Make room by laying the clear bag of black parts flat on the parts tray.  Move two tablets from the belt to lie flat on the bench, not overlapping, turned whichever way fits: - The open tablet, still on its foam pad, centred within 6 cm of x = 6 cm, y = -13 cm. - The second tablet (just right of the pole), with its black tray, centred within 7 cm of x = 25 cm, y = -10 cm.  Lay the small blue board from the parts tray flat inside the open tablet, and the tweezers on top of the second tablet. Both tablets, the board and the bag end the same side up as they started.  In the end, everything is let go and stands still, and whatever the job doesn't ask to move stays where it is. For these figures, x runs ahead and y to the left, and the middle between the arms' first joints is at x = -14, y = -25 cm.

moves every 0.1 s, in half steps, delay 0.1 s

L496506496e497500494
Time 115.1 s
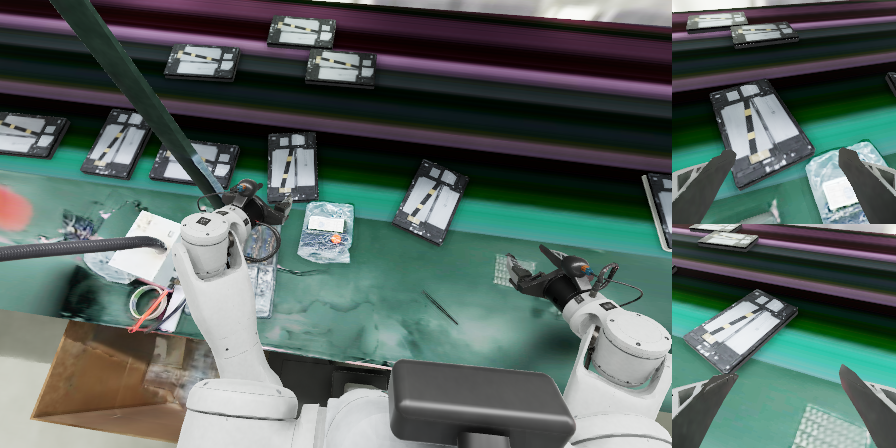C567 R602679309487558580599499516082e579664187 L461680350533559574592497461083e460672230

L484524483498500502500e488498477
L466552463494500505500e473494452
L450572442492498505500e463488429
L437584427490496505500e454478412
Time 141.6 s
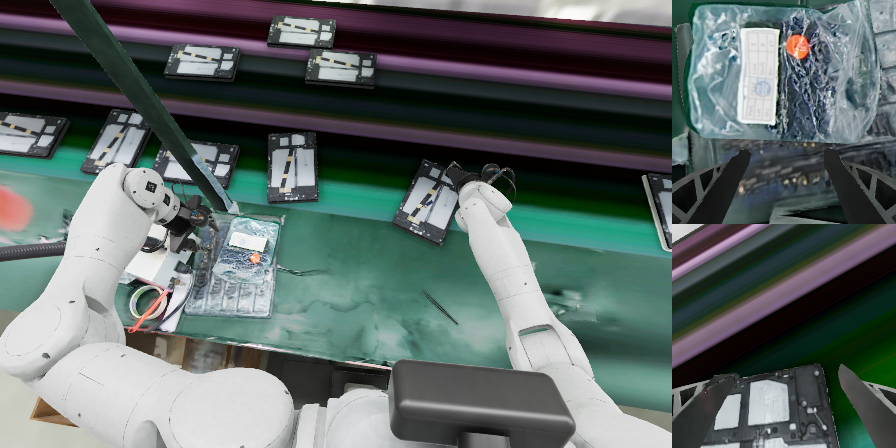C567 R592710378521564574581532450081e591662251 L417708328531595494480500402061e406620257

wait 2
R500516498 L516498505504490498500
R497532494 L531494511510478495500
R495548494 L548490516515466493506
R494556497 L558488517517458490506
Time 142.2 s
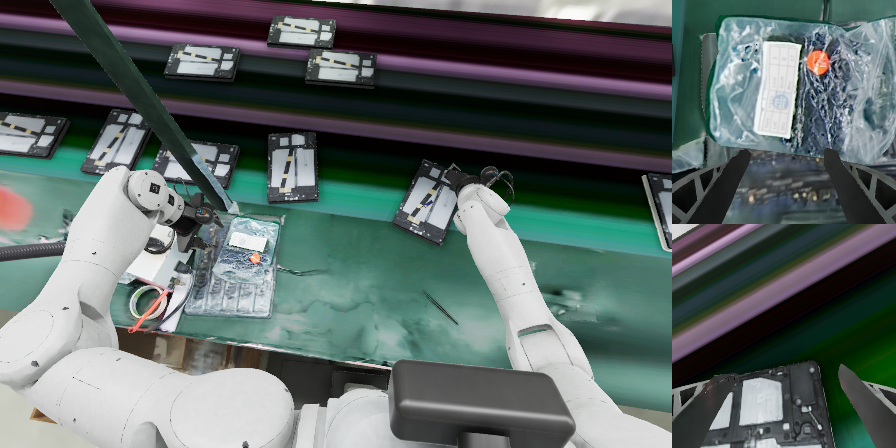C567 R592715378521564574581532450081e591663251 L424706332534594507497509400063e404617254

R486540503 L563490512517458490508
R475518510 L563490512517458490505
R449502517500484500500 L563492510517458490507
R433500516500470500500 L559494511517456490505
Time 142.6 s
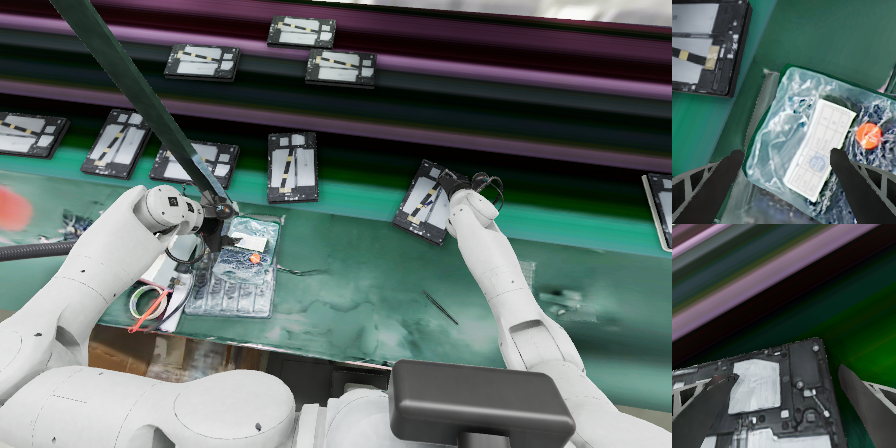C567 R587721379518564574583531453081e589662253 L437703338535588533531522407072e401610247

R427500513500466500500 L555496509517456490507
R425500509500466500500 L553500507517458490505
R424500503500468500500 L549502506515458489506
R424500499500468500500 L547506506513458485500
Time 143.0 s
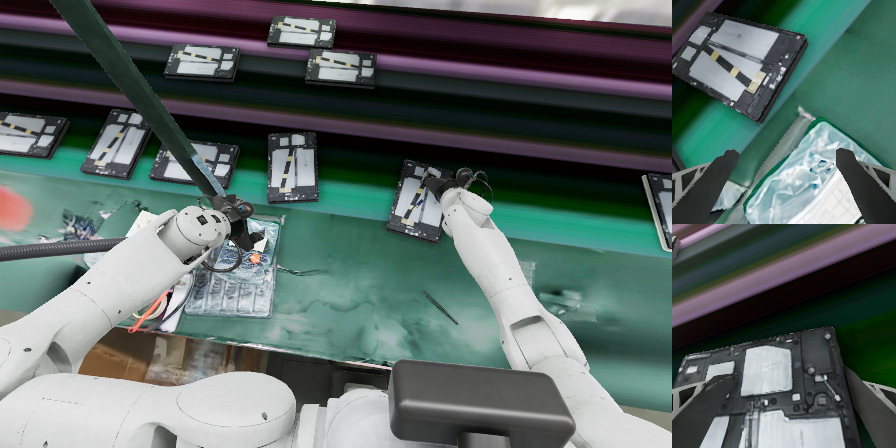C567 R573721381500564577591531474082e590661254 L447701343526579556561532427080e400609245

R421498493500468500500 L545508506506460477500
R423498489500468500500 L543512504497462468500
R422498485500468500500 L533510509497460466500
R424498481500468500500 L529508511499460468500
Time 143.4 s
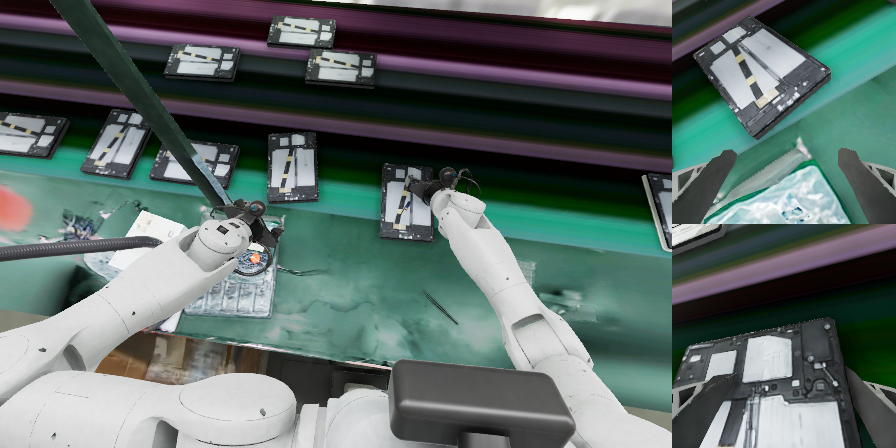C567 R558721379483564575595531494082e591660255 L454702345522572565585518451082e401614246

R423498475500470500500 L525512508499462468500
R425498473500470500500 L521514508497462466500
R425498467500470502500 L513518509497460468500
R430500464500470500500 L509516511497460468500e513550493
